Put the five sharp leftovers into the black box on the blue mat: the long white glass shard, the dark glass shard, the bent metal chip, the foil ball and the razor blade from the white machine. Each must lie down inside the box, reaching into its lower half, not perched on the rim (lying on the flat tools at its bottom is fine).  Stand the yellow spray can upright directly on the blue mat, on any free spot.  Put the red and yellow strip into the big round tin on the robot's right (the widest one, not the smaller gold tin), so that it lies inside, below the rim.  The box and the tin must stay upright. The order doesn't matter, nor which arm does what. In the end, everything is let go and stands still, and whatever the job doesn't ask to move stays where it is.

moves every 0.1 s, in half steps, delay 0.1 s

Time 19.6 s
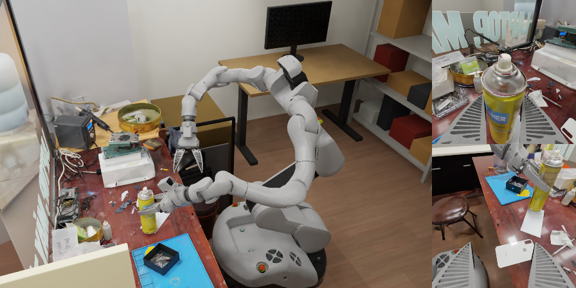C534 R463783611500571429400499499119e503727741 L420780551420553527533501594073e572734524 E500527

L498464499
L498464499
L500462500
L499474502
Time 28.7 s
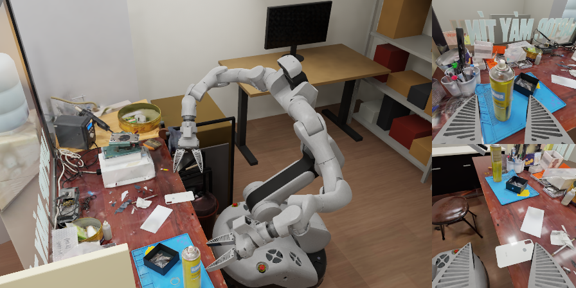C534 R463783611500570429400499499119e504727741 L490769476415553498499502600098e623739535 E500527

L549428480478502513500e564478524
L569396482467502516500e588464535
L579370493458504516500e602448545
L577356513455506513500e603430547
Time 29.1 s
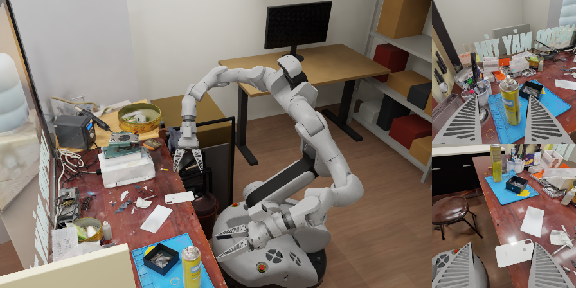C534 R463783611500570429400499499119e504727741 L501749472410542490498520598098e635734539 E500527

L564354532456508511500e595420547
L544372550459512507500e578418542
L527402553466512503500e557430534
L514444539479508500500e533452522
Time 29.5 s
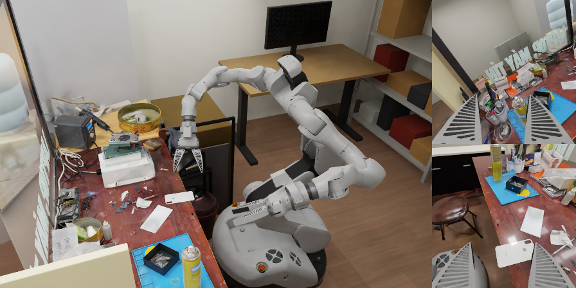C534 R463783611500570429400499499119e504727741 L512718478406530484501548588098e652720548 E500527

L503482518492504500500e514480510
L501498504
hold
hold
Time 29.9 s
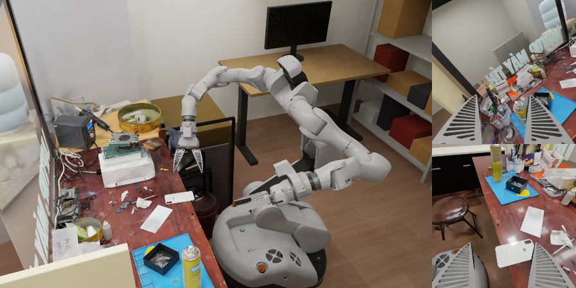C534 R463783611500570429400499499119e503727741 L514714482405529485503553585098e656715550 E500527

hold
B506502501
B511503502
B516503502
B519503502
B521503502
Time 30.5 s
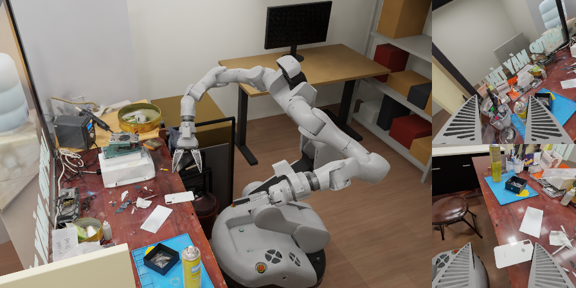C534 R461783610500570429400499499119e502727740 L512713481405528485503554584098e654715549 E500527

B521503503
B521503503
B521502503
B521502503
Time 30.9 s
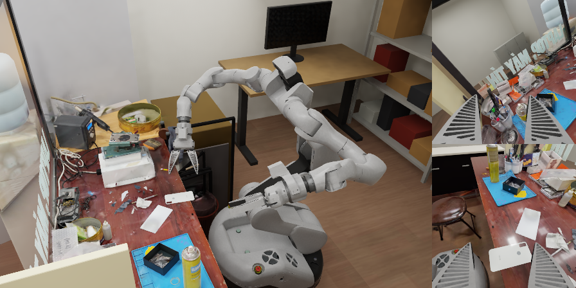C534 R457783608501570429400499499119e497727738 L508713479405528485502554584098e650715548 E500527

B521502503
B521502503
B521502503
B521502503
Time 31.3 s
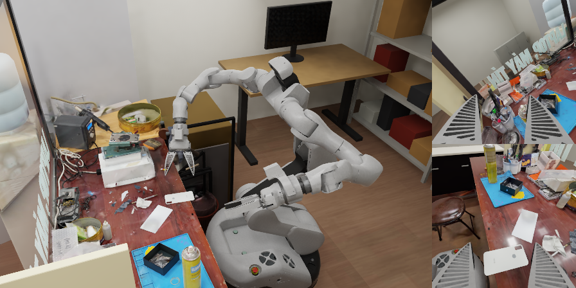C534 R453783605501570429400499498119e492727736 L505713477405528484502554584098e646715547 E500527

B521501503
B521501503
B522501503
B522501503
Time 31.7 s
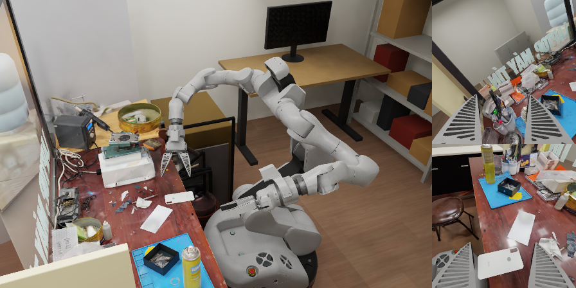C534 R449783603501570429400499497119e487727734 L501713475406528483501554584098e642715545 E500527

B522501503
B522501503
B521500503
B521500503
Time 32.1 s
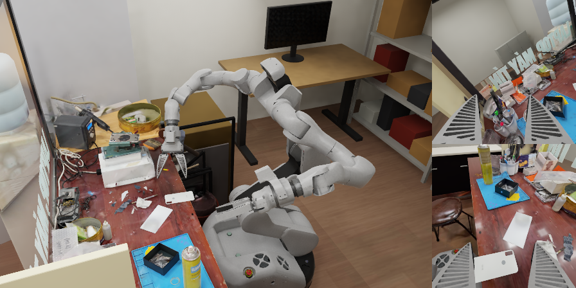C534 R444783600502570429400499497119e482727731 L498713472406528483501554584098e638715544 E500527

B521500502
B521500503
B521500503
B521500503
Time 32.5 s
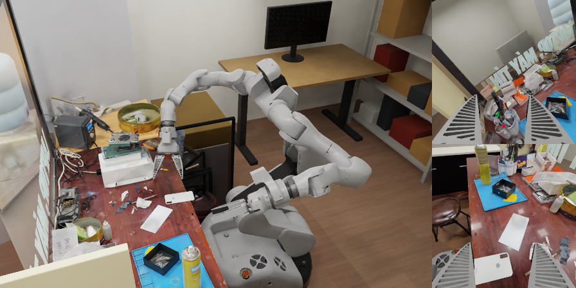C534 R440783598502570429400499496119e477727729 L494713470406528482500554584098e634715543 E500527

B521500503
B521500503
B522500503
B522500503
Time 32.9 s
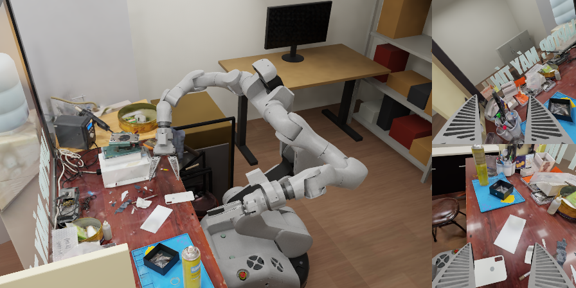C534 R436783596503570429400499496119e471727727 L491713468406528482500554584098e630715542 E500527

B522499503
B522499502
B516499502
B511499501
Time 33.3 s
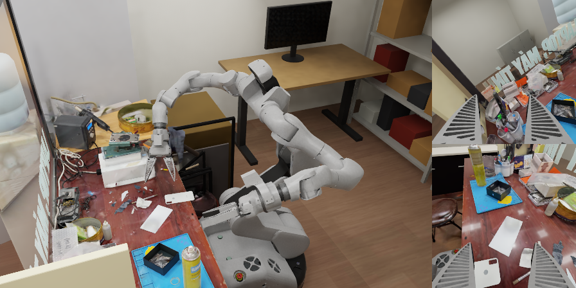C534 R431783593503570429400499495119e467727725 L487713466406528481499554584098e627715540 E500527

B507499501
hold
hold
hold
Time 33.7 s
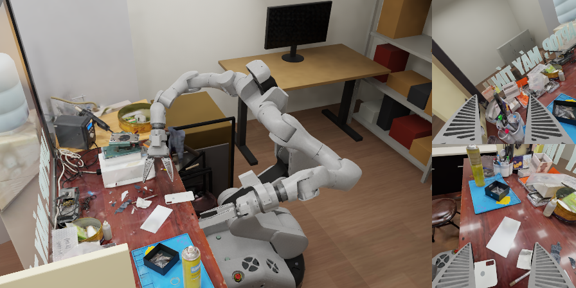C534 R430783592503570429400499495119e465727724 L486713466406528481499554584098e625715540 E500527

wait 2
R499500497e497498497
R496500492499494504500e493494496
R492500485497488510500e490488497
R491500482496482513500e489480496
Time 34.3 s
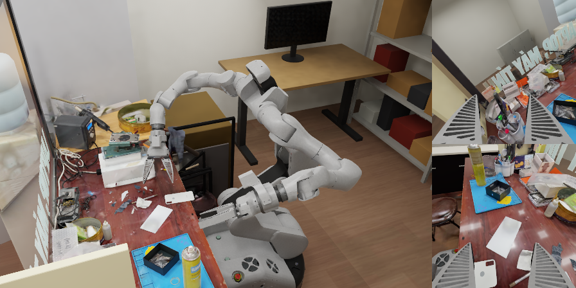C534 R430784592504570429400498492119e464726724 L486713466406528481499554584098e625715540 E500527

R490500484494476517500e486474498
R492504491496470520500e485470500
R498510506499466523500e487466500
R506518521501462521500e489462503
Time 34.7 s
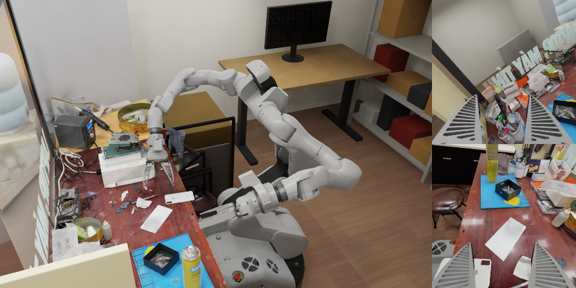C534 R431788590510570429404487474119e462722724 L486713466406528481499554584098e625715540 E500527

R513528538506460521500e490460505
R514532555508460521500e493460508
R518532567509460518500e497462510
R518532575512464514500e498466508
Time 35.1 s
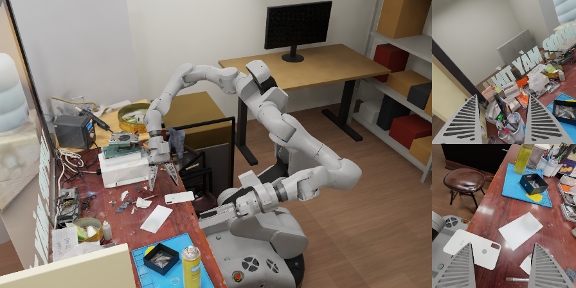C534 R437797600521575438418479447119e461715725 L486713465406528481499554584098e625715540 E500527

R513528571511470512500e499470508
R510522560510476509500e500476506
R500510538506486506500e499484504
R497502516501494503500e499492502
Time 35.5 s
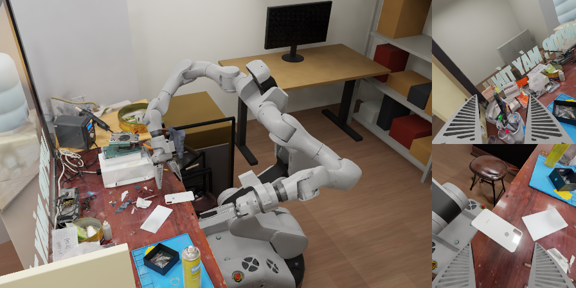C534 R441804614527581448432478430119e461710727 L486713465406528481499554584098e625715540 E500527

R496500505
R497502503
hold
hold
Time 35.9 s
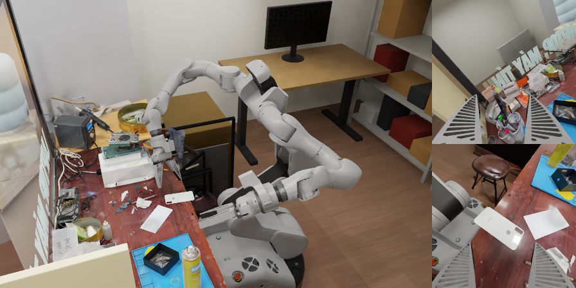C534 R440804615527581449433478429119e460709726 L486713465406528481499554584098e625715540 E500527

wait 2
R500502506502496501500e497494497
R500506519505484504500e487482489
R493508542511470510500e476464477
R479506571516460516500e469444471
R459496602522454517500e469426467
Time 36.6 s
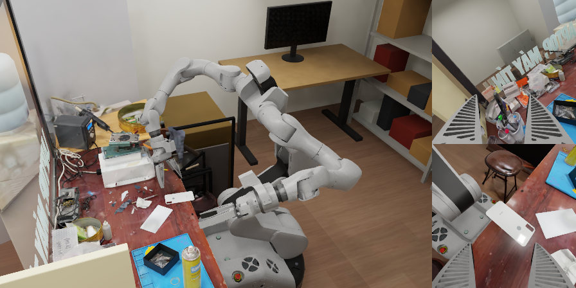C534 R441807623532585459445481419119e457705724 L486713465406528481499554584098e625715540 E500527

R438484627527454519500e471418466
R424470637531458521500e478416470
R427462623526468517500e488428477
R445466579517480512500e494452486
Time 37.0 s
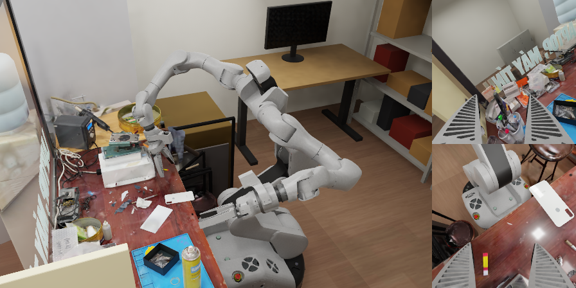C534 R432806650531594486473495404119e453691719 L486713465406528481499554584098e625715540 E500527

R473480531506492506500e498478493
R492492506
hold
hold
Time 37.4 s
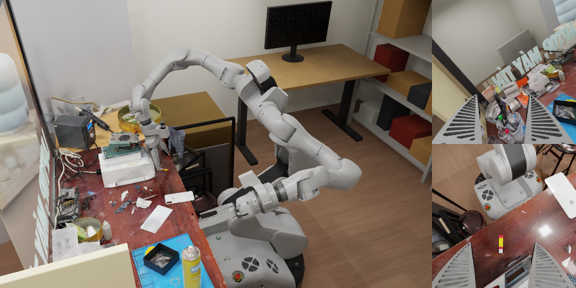C534 R426803658528596493479499402119e452686717 L486713465406528481499554584098e625715540 E500527

hold
hold
R504512499500500500460
R508522501500500500460
R513532504501500498460
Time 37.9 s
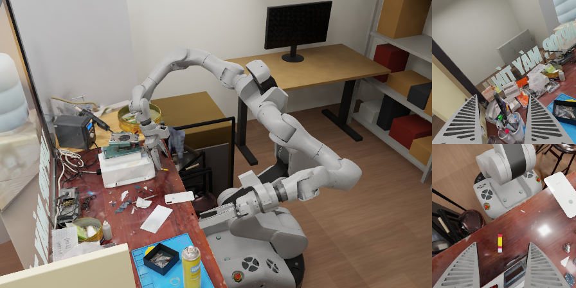C534 R426804657527596493479499402087e452686717 L486713465406528481499554584098e625715540 E500527

R517534506501500498460
R515534507503500499460
R515532505501500498477
R514526502500500500492
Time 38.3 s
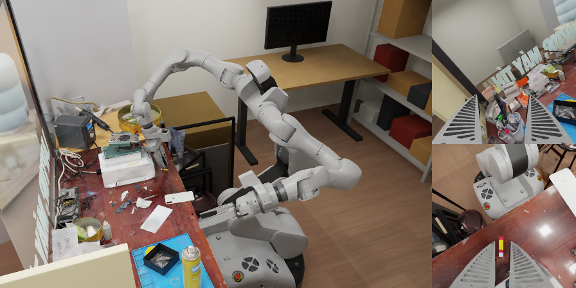C534 R428809658527596493479499402024e452688717 L486713465406528481499554584098e625715540 E500527

R512522502
R510516501
R510514503
R505512504
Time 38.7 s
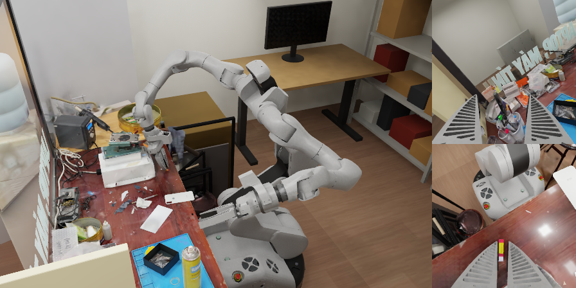C534 R429812658527596493479498402018e452689717 L486713465406528481499554584098e625715540 E500527

R503512503
R501510503
R501508503
R502506501
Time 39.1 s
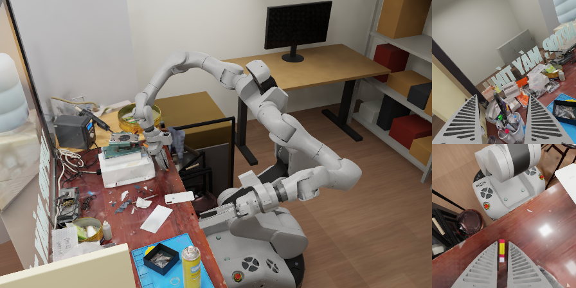C534 R429814658527596493479499402018e452690717 L486713465406528481499554584098e625715540 E500527

R502504501
R503504499
R503504499
R503502499
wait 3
R502502501501500498488
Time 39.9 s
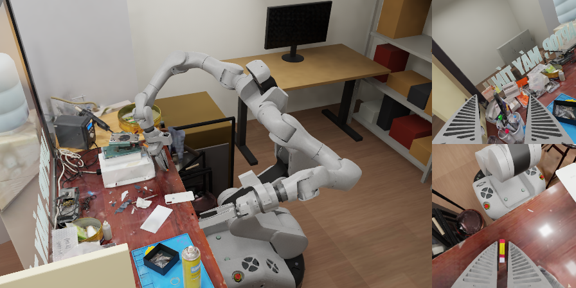C534 R429814658527596493479499402018e452690716 L486713465406528481499554584098e625715540 E500527

R502502501501500498488
hold
R503500497
R503500497
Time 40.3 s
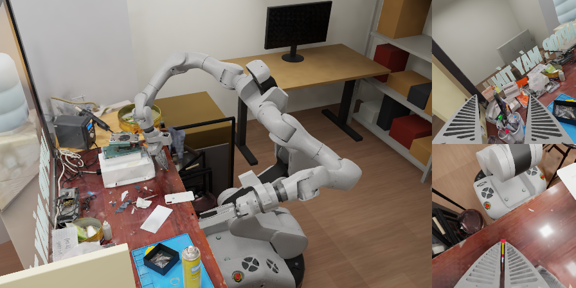C534 R429814659527596494480499402004e451690716 L486713465406528481499554584098e625715540 E500527

R503500497
R501488498
R496476499
R492468499
R489466501
R489466501
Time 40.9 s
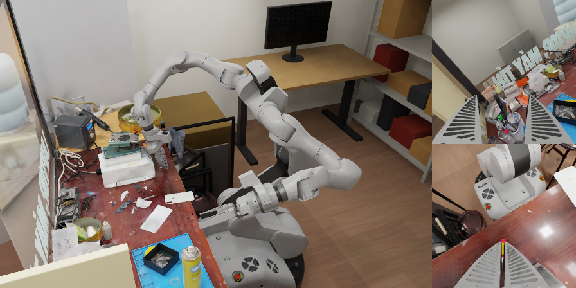C534 R428811659528596494480500402005e452689716 L486713465406528481499554584098e625715540 E500527

R490466499
R490466499
R490466499
R492476499e503480499
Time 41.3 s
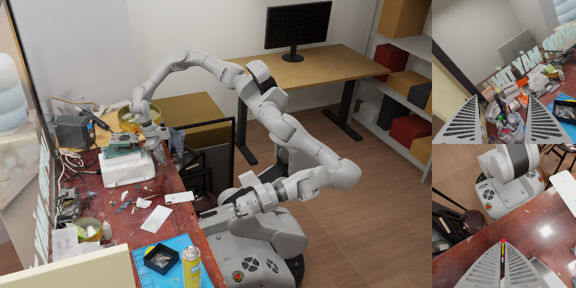C534 R427805659528596494480500402005e452687717 L486713465406528481499554584098e625715540 E500527

R494488498e501484498
R497494497
R499496496
R501496498
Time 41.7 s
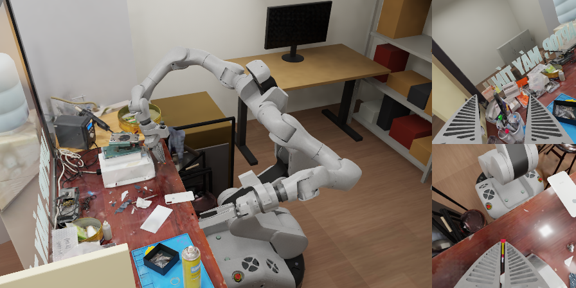C534 R426803659528596494480500402005e452685716 L486713465406528481499554584098e625715540 E500527

R501496498
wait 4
R504490508504504501500e504488506
R510466528513514500500e513458511
R522436555523526499500e524426516
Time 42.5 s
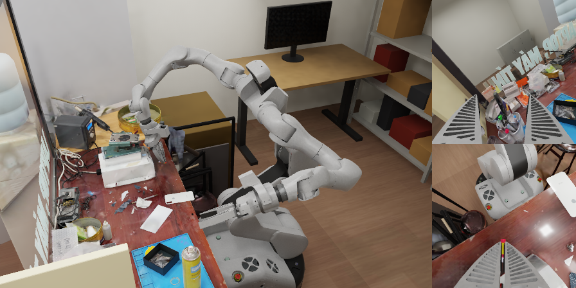C534 R427802661528596495476502403005e453682717 L486713465406528481499554584098e625715540 E500527

R539412576532534498500e539406523
R555402583533538496500e548402526
R560412576529536495500e551416525
R542436547518524497500e536446518
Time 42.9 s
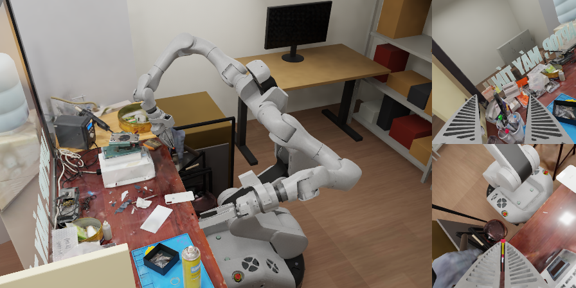C534 R438787676534594507454523414005e459667721 L486713465406528481499554584098e625715540 E500527

R515468519508510501500e518476508
R501490504
hold
hold
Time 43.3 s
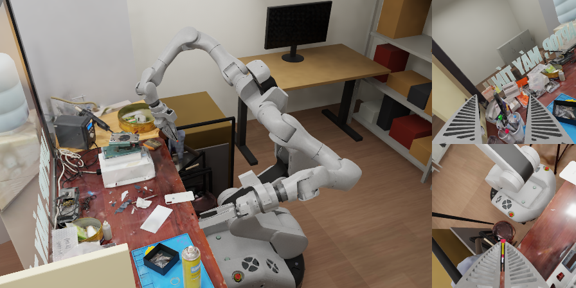C534 R442781680535593510448528420005e464661724 L486713465406528481499554584098e625715540 E500527

hold
R492500498500504500500e499504502
R467504491497518503500e498512506
R432512491493538508500e500522513
R396518496489558513500e500534519
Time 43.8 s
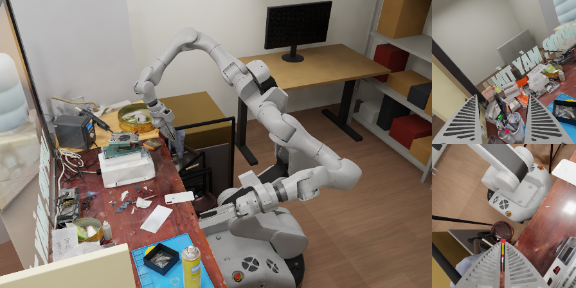C534 R437781679534594506440526424005e463663724 L486713465406528481499554584098e625715540 E500527

R367520510489574515500e503544524
R347522539489586515500e503550524
R338524574491596516500e506556527
R339524616493604515500e510558528
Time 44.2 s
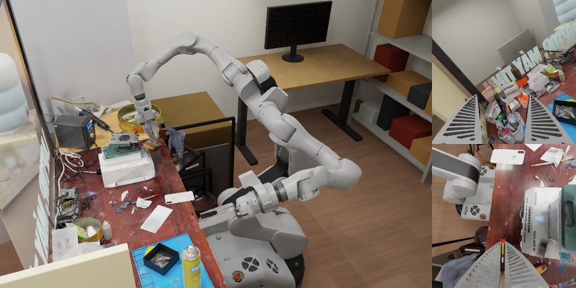C534 R409784682520596482407513465005e464671728 L486713465406528481499554584098e625715540 E500527

R355524655494606513500e514560528
R382524689497604510500e517558526
R416524708498600508500e519556525
R450526713498594506500e522550524
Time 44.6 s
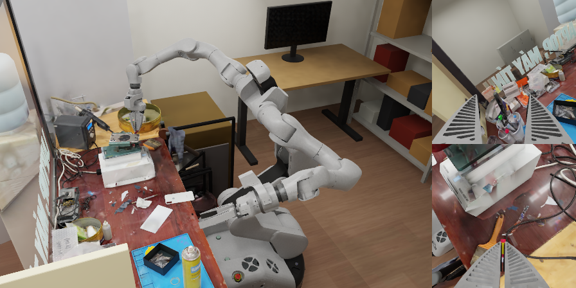C534 R381787712493596472407504536005e467682734 L486713465406528481499554584098e625715540 E500527

R479522701499582504500e521544519
R502518675502568501500e516536516
R513514636502552501500e515528511
R515512583500530500500e510516507
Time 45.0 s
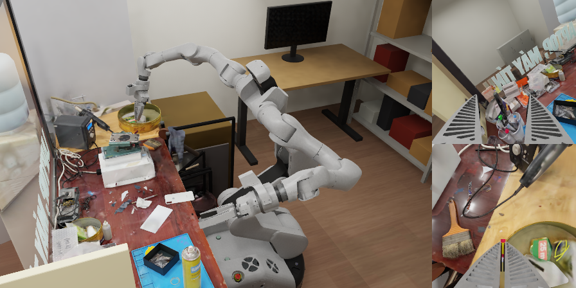C534 R376790748477595479439502579005e470689737 L486713465406528481499554584098e625715540 E500527

R509508537500512500500e505508504
R506506514
R503502505
R504504506
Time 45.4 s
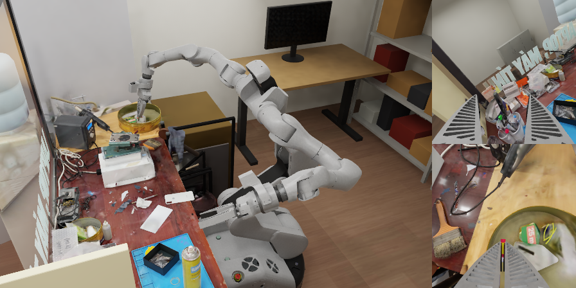C534 R377790755475595481446503584005e472691738 L486713465406528481499554584098e625715540 E500527

R504504506
R504502506
R501502504
hold
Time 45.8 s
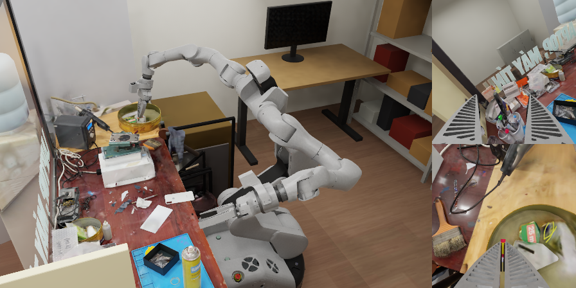C534 R377791756475595481446503584005e472691738 L486713465406528481499554584098e625715540 E500527

hold
hold
hold
R499498504501498503500e504500501
R499494516503490505500e510504507
